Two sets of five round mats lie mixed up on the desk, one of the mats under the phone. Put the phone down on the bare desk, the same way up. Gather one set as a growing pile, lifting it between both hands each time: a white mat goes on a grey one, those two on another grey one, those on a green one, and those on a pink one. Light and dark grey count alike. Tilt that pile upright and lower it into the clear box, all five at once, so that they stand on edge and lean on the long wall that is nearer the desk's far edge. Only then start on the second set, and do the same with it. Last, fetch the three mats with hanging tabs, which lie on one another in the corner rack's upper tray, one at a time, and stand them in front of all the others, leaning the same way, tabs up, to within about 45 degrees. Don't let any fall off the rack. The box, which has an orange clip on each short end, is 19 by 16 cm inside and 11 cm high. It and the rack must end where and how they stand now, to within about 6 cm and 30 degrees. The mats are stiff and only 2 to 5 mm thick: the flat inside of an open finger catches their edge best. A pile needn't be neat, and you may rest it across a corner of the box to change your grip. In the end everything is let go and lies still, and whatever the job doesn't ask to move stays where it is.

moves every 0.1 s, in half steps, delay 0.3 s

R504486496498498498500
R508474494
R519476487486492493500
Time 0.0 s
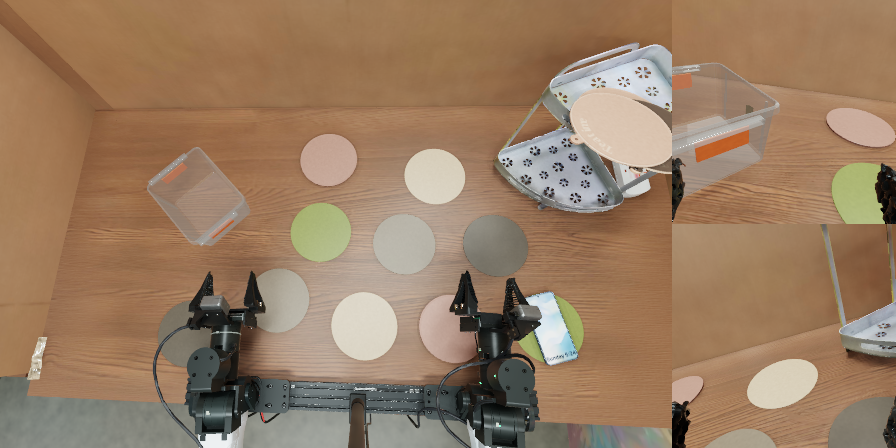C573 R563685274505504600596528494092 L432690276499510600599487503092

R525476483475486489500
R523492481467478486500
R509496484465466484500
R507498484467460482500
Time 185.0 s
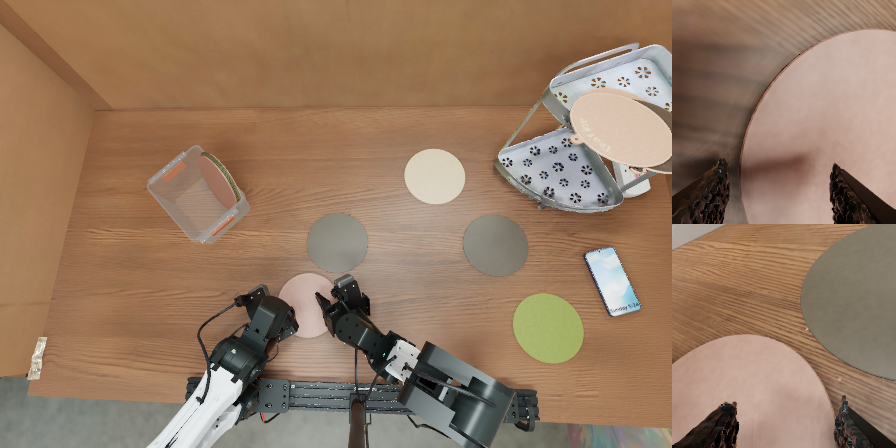C573 R479728271444552565583530547046 L452729256511593536584472547049

R512488505506502498500 L500498494
R506486504 L504500494
R506488504 L504500494
R506486504 L504500494
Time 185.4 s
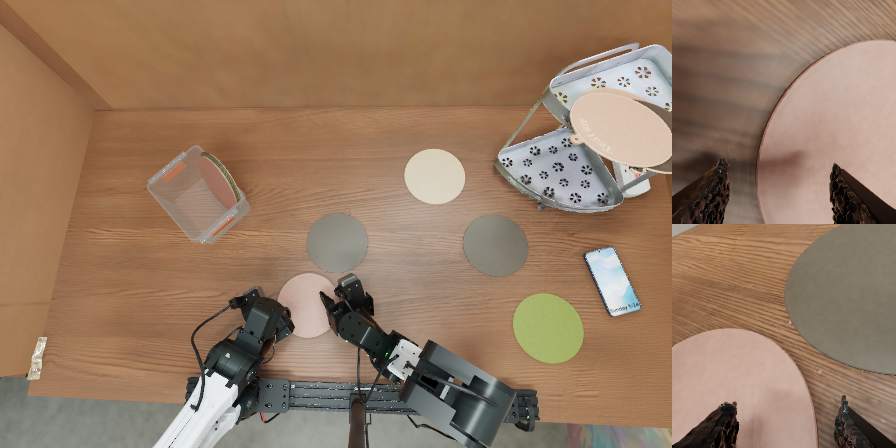C573 R481729272446553565584529546046 L451728256510592537584472547049

R506486504 L504500494
R504488504 L504498496
R504492504 L504500498
R504498504
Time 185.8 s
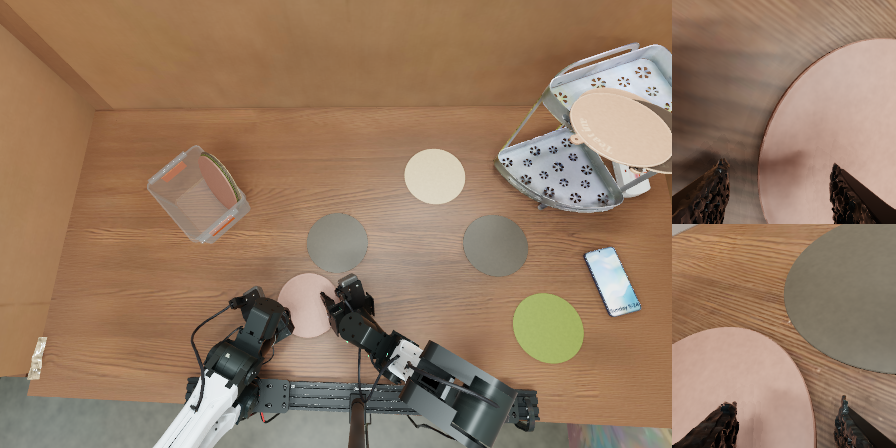C573 R482728272445552565584529547046 L451728255510592537584472547049

R504500504
R504500502
hold
hold
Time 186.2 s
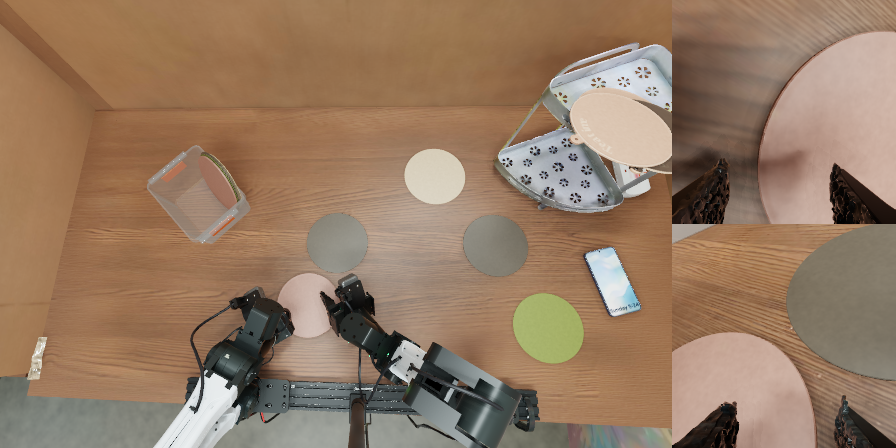C573 R482728272446551566584528547046 L451728255512593536584472545049

hold
hold
hold
R500480500 L506488506
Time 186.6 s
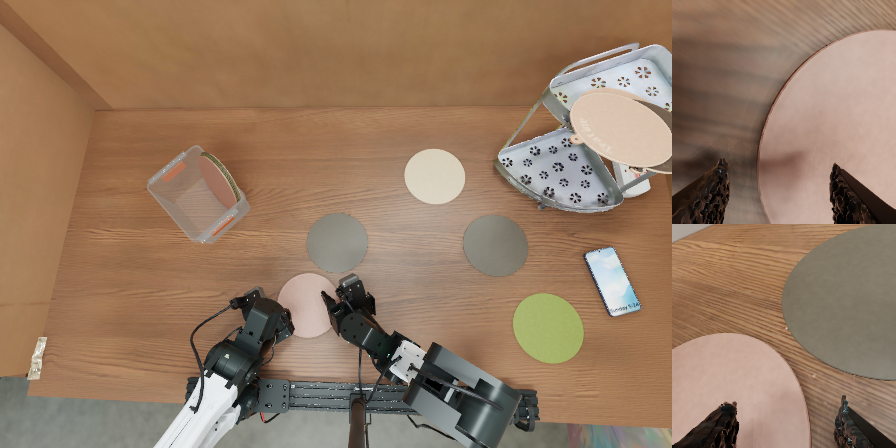C573 R482728272446551567584527547046 L451728255512593536584472546049

R504460498498502504500 L513478511506500498500
R526448493494508506500 L543470518512506495500
R545448488490516509500 L571464522516512495500
R563458483486520509500 L586458530520514493500
R569468484485524511500 L588460530522510493500
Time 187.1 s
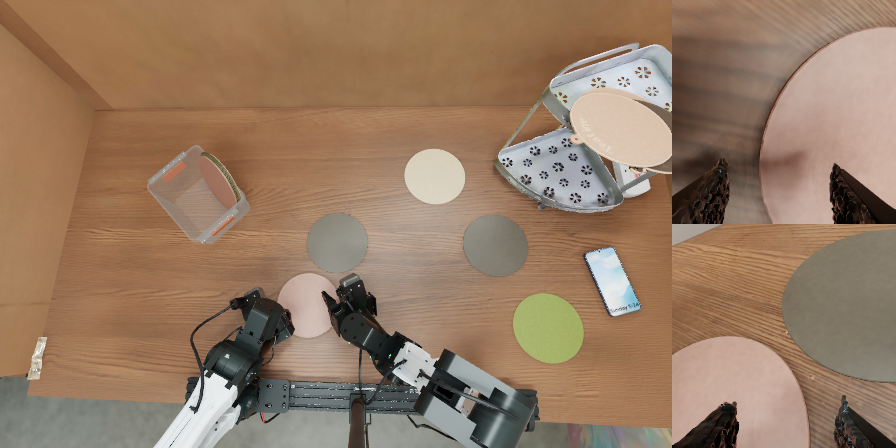C573 R484722272447552567584527546046 L453728254513593535586472543049

R571478484483524511500 L588466528522510493500
R573486482483524511500 L589468525522510495500
R549492487487518511500 L563470523516504495500
R549494487487520511500 L565470525518504495500
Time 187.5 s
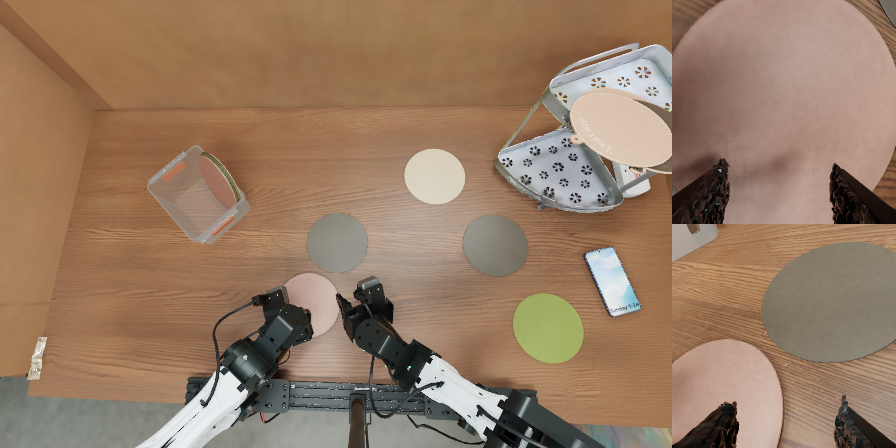C573 R497716268453556568588533533046 L469725255522589540590466526049

R559502483482520507500 L579470524520508493500
R573500480480524507500 L595470523522514493500
R547496488486518509500 L569472520518508495500
R543496486487516511500 L569472520518508495500
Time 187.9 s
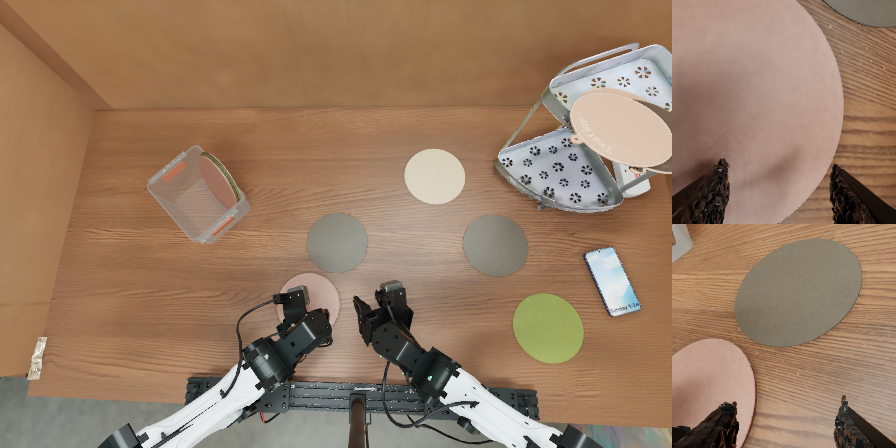C573 R506714265458560569590536523046 L478725256526587543591464518049

R555504479482518509500 L581472520518512493500
R565500477478520509500 L599470521520516493500
R539498484485514511500 L575474518518514495500
R535492484485512513500 L575476516518514497500
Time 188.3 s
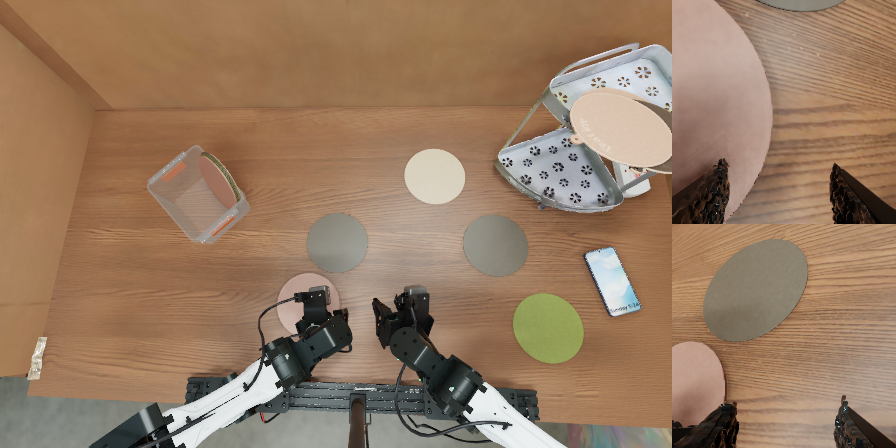C573 R517713263465563569591539510046 L489724257532583546592461508049

R545490482485514513500 L583476516520518497500
R555480481485516515500 L601474515522522495500
R529476488491510514500 L577474514520516497500
R527476489489508515500 L577476512518516497500
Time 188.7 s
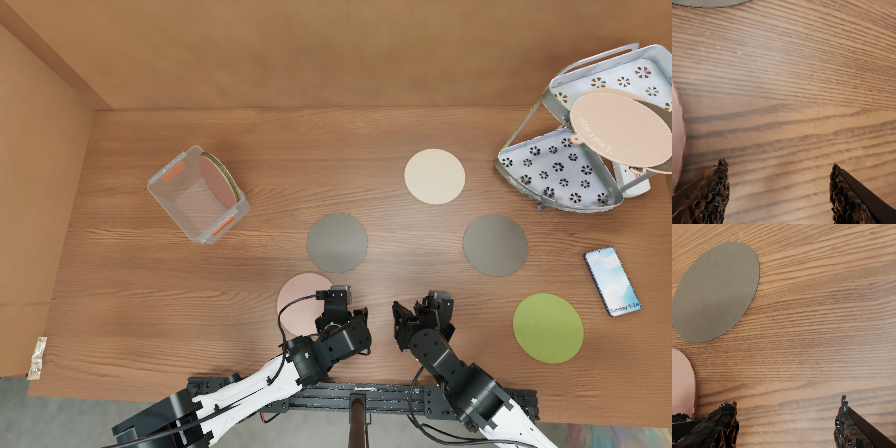C573 R528713260472568568591542496046 L501723258538580548591459497049

R539480482487508511500 L587476514520518497500
R553478479487512511500 L603474515522522495500
R525474487493502510500 L579478510518518497500
R523476487493500510500 L577480510518518497500
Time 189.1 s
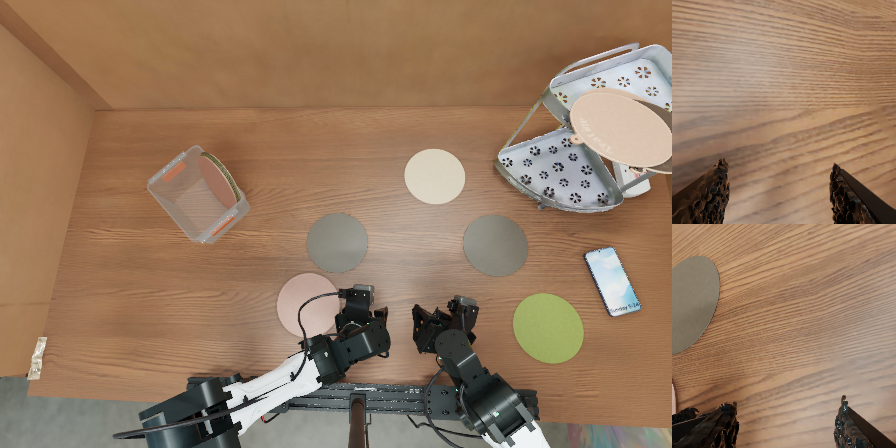C573 R541712257479572566587545479046 L515722260545575549589457483049

R533482482487500511500 L587478510520520497500
R549484479485504511500 L605478509522524495500
R521478489493494510500 L582478506518520497500
R517480489495488510500 L580482504518520497500
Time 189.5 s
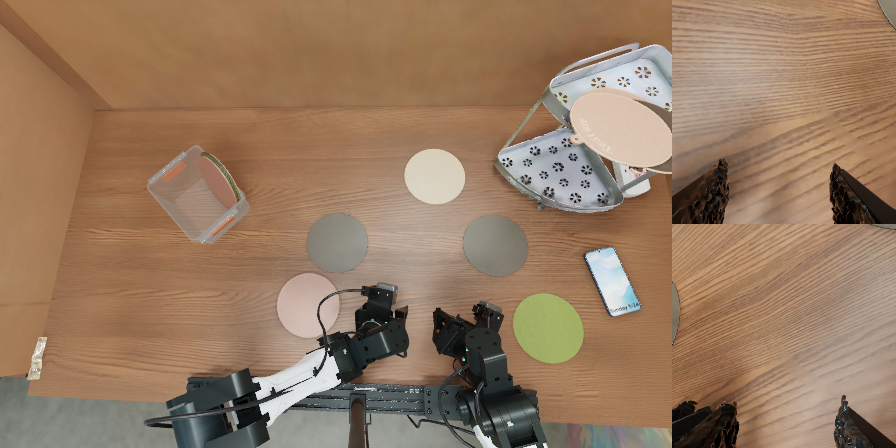C573 R552713254487577562582544462046 L526722261551570549586458471049

R529484486491492512500 L590482503518522495500
R547486486489500511500 L606482503520526495500
R526480499496490508500 L584484498516522497500
R530478500500490506500 L584482498516524497500
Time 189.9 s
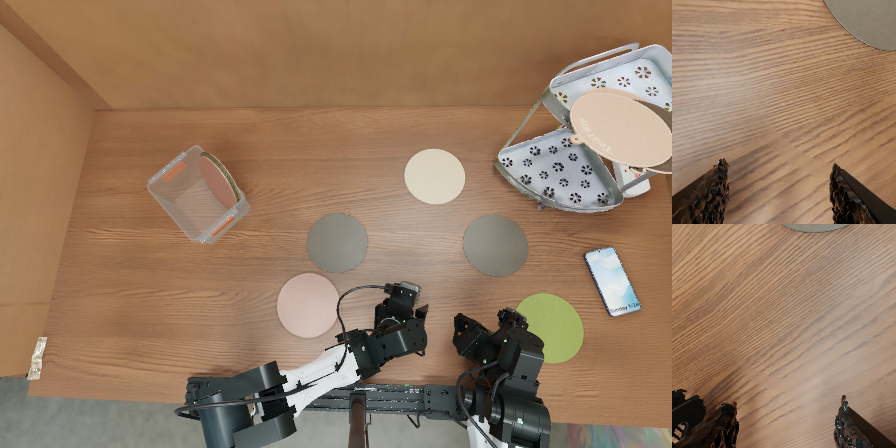C573 R562713250491583555575542449046 L538721263557566549582459460049

R544480498498496508500 L594482497516526495500
R562484493494504508500 L610482498518528493500
R542484502498496506500 L586486494514524495500
R546484502500498504495 L586488492514524495505
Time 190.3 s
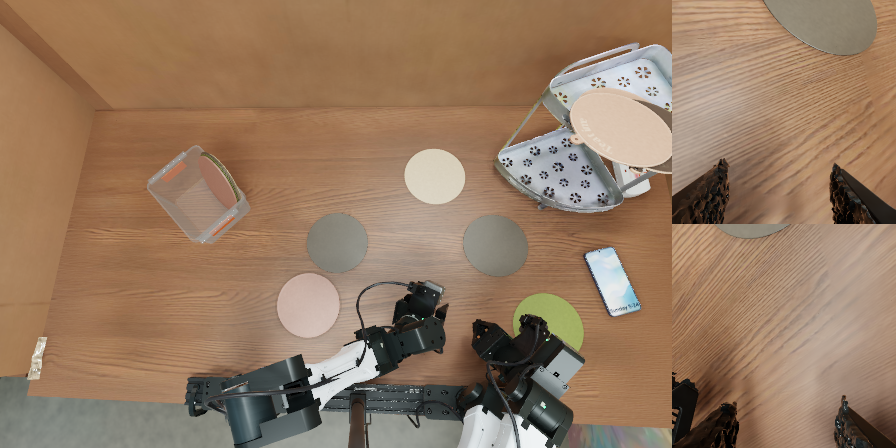C573 R571714246492587549570541441046 L549721264562562548577462448049

R560486499498504504495 L594486493516526495505
R576490494494510504500 L608486492518528495500
R558490499496506502500 L584486490514524495500
R564494497494508500500 L583488488514526495500
